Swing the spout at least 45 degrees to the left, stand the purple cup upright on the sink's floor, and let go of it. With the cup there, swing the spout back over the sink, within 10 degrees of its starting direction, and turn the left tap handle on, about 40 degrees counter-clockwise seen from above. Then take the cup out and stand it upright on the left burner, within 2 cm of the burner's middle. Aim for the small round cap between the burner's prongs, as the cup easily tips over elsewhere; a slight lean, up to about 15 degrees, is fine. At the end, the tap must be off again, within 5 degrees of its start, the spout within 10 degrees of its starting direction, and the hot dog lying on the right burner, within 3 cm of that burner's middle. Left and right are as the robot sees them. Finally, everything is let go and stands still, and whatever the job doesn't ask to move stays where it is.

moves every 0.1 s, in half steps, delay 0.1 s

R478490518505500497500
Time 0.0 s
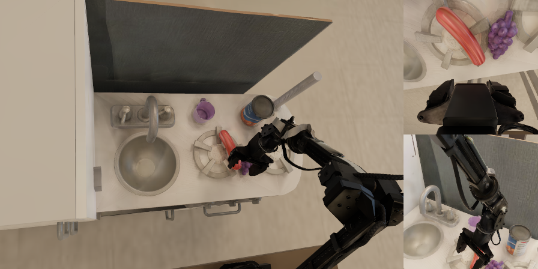C567 R575668282480592466404488523052

R457482537513498493500
R463486530510496495500
R458484533513494493500
R449480543517498493500
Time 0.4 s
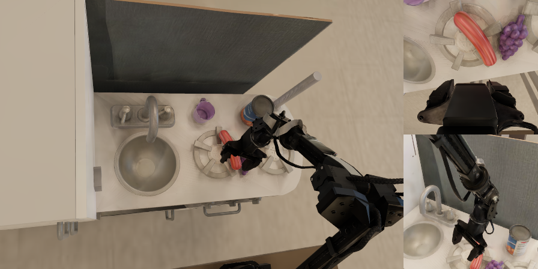C567 R568665285483594470404491525052

R441476546519494491500
R437476547519494491500
R436478545518494491500
R436478543518494491500
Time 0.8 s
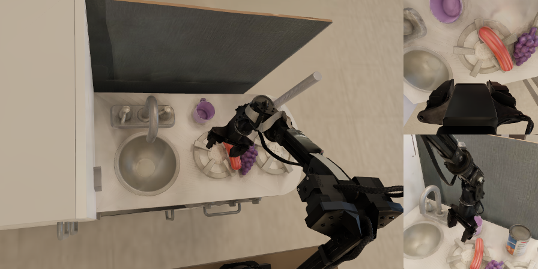C567 R557660293488597481404494526052

R434480542520492490500
R432482542521492488500
R438486537518492491500
R433490527514492494500
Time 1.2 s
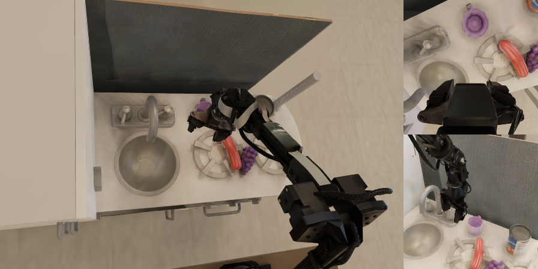C567 R545657300496600492403498525052

R427494519511494493500
R446498510508492496500
R454500492503496499500
R454502479499504497500
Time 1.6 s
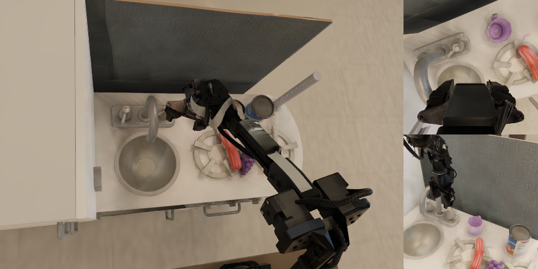C567 R535654303497600499404498527052

R455502477501508498500
R449502476501508498500
R467504483
R469506490501500498500
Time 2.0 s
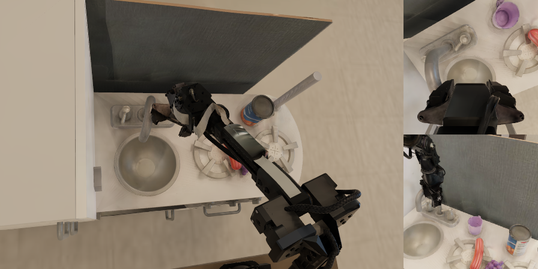C567 R527654299498600498406498535052

R470508495501506498500
R466508494501502498500
R477508495
R477506499500500500500
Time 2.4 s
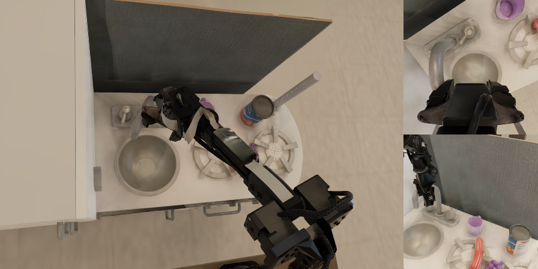C567 R523654297498600499408498540052

R481508500
R479506502501500498500
R479506502501502498500
R479506500
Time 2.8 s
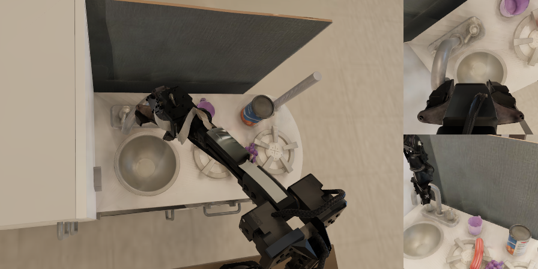C567 R520654298497600500410497544052

R479508500501500498500
R485508502
R492508499
R496506501
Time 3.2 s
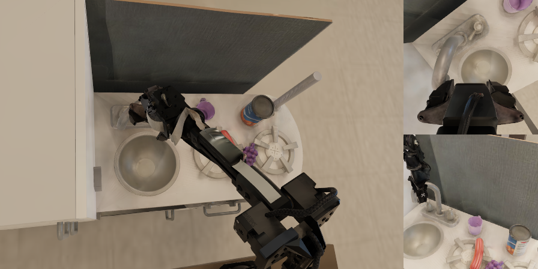C567 R517654298497600500411497546052

R497508501
R497508501
R498506499
R499504502
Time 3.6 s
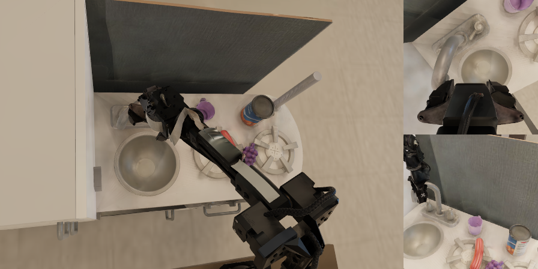C567 R517655298497600500411498545052

hold
hold
hold
hold
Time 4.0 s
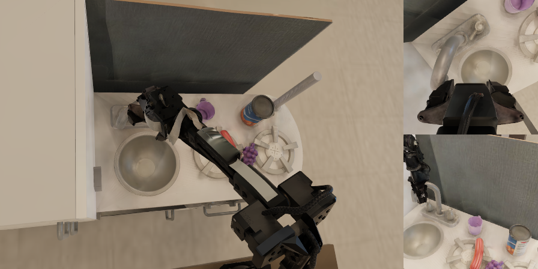C567 R517655298498600500411498545052

hold
R528500492500490500496
R557500485500480500500
R574508484498478499495
R580506498501482503500
R570508499501486503500
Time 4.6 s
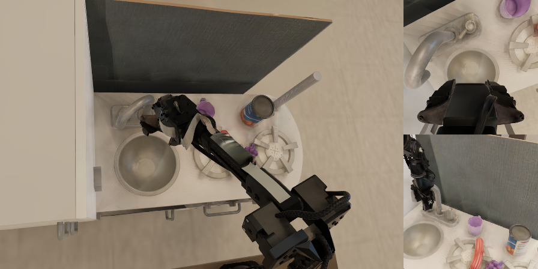C567 R528658295499600497404500526046

R570512499501486503500
R573518500502482501500
R575520501502484501500
R573520502501484503500
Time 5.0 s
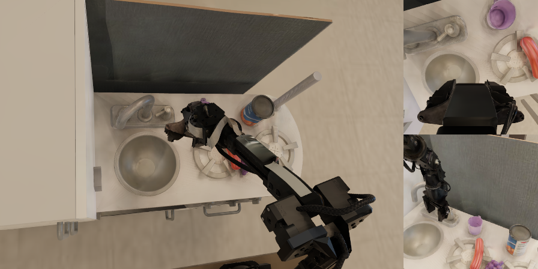C567 R541661295499600498400500510046

R575522501499484502500
R575524496500486500500
R576522497500486500500
R579524496497484501500
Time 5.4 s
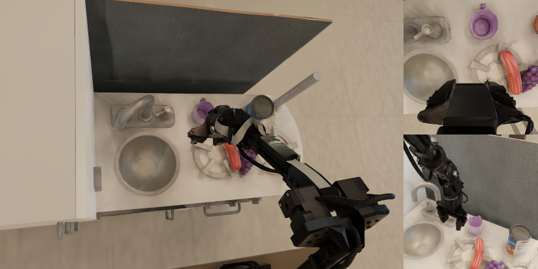C567 R554664296500600500400499492046

R571522499499486502500
R569522501497488501500
R561520505499488502500
R553518504500490500500
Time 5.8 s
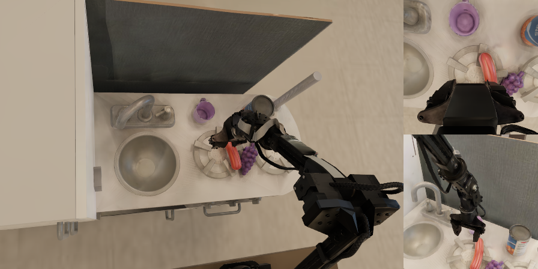C567 R567669295500600497403499476046

R544514506502494501500
R530508505
R520514504502498501500
R514518502502494501500
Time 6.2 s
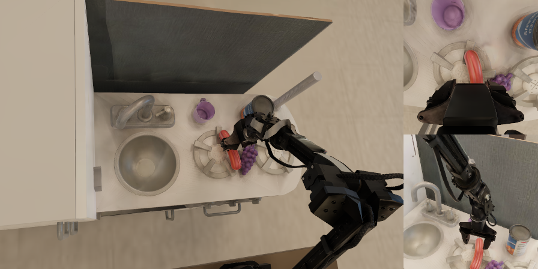C567 R573671296500600498404499471046

R509520499500496500500
R510516501500498500500
R510514503502496501500
R510514503502496501500
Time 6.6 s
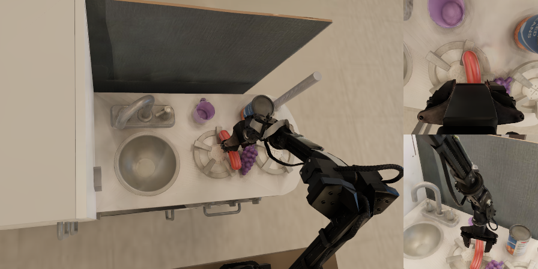C567 R574674296500600497406499467046

R511516499502498501500
R508512501
R506506500
R504502499
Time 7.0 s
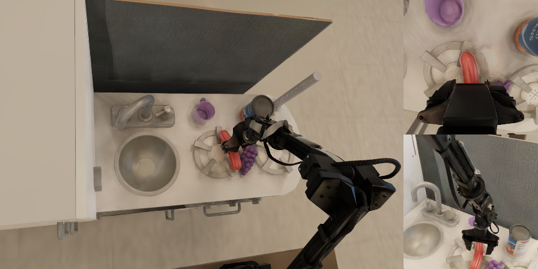C567 R575676296500600498406499465046

R506500502
R504502499
R504500499
hold
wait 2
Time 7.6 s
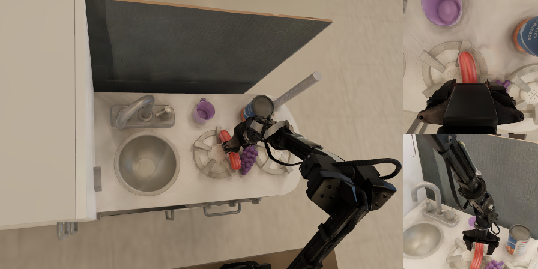C567 R575676297500600498406499465046

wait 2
R496512501
R493520502500498500500
R492520499
R493514502
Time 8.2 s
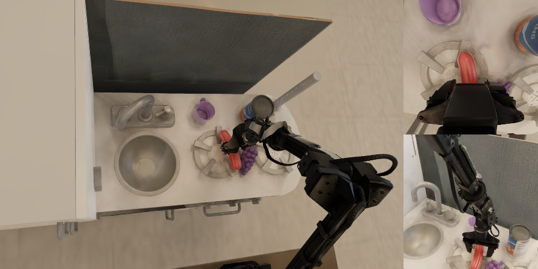C567 R575679296500600498406499465046

R497512503
R497514503
R496516501
R497516503
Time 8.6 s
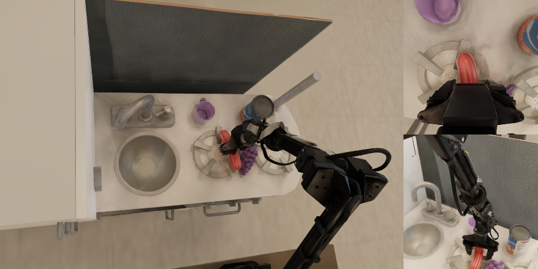C567 R575682296500600498406499466046

R497510503
R497502503500500500460
R495500503500498500460
R496502501499500502469
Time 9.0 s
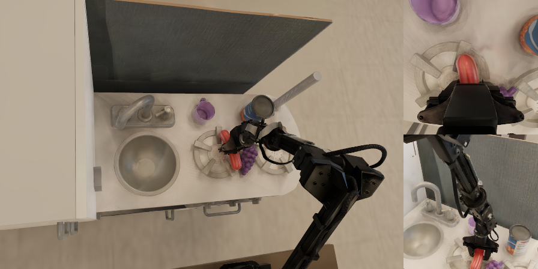C567 R575683296500600498406499466026

R496502501499500502474
R497500501500498500474
R497500501500498500474
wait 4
R504470495500502500490
R509440490
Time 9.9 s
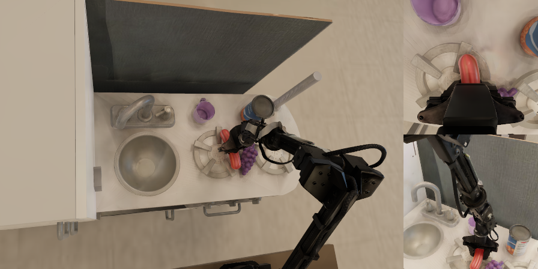C567 R575682297499600499406499465026

R535442501500504500490
R562456511503506499490
R574470511501510498490
R579482510503510499490
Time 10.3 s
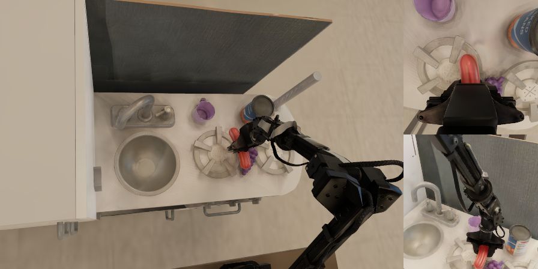C567 R582675297499600497406498467026

R582494505503506499490
R579504496501508498490
R581504496501508498490
R579504496498508499490
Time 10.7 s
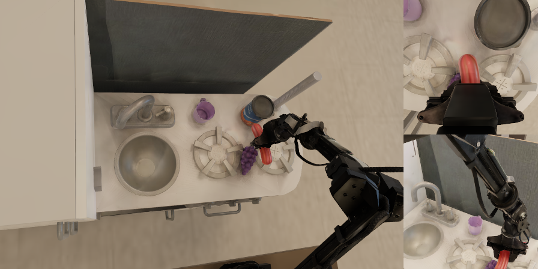C567 R596673299499600500405499469026

R575500494498508499490
R548500494
R533512496
R528524496
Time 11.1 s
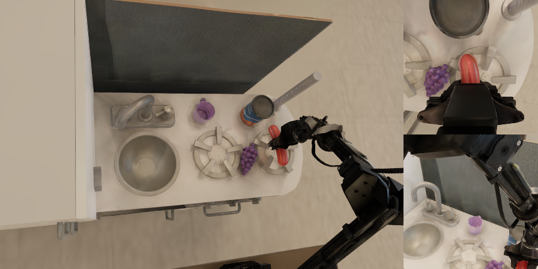C567 R605674299500600500404500472026

R526526498
R522516496
R516514497
R510516495
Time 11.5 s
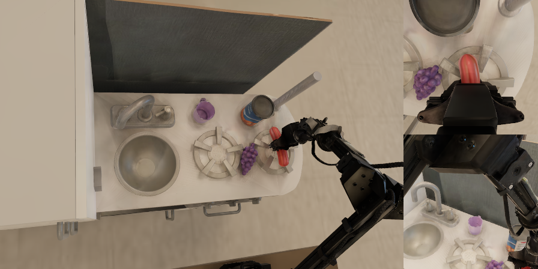C567 R608678299499600499404499472026

R508516496
R507514498
R509514499
R507514498
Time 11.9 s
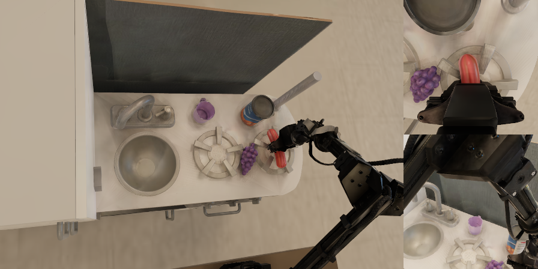C567 R608681299498600498404498472026

R509508499
R507504498
R508500501
R508498501
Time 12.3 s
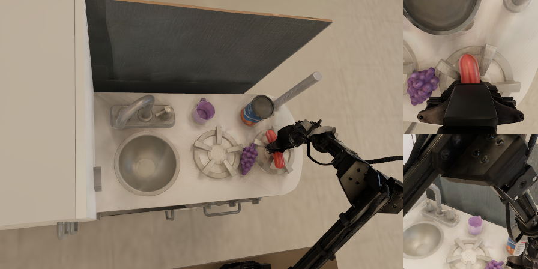C567 R608683299498600498404498472026

R509498499
R509498499
R506498500
R504498499
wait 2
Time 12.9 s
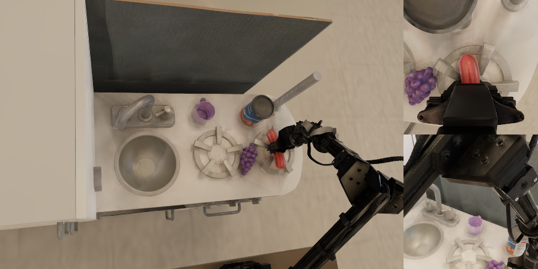C567 R609683299499600498404498472026

hold
hold
R500500500500502500514
R500500500500502500513
R498500499500500500510
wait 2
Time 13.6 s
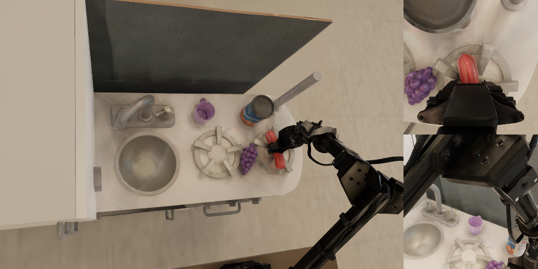C567 R609683299499600498404499472037

hold
R499468496500504500500
R499438491500508500500
R475418505502514501500
R455418517500518500500
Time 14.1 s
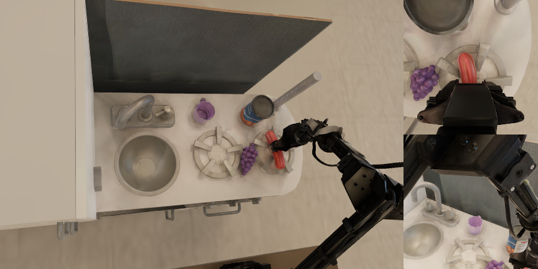C567 R609674299500600500402500479037

R438448529499512502495
R425478537499506502495
R422492536497506501500
R421498532497506501500
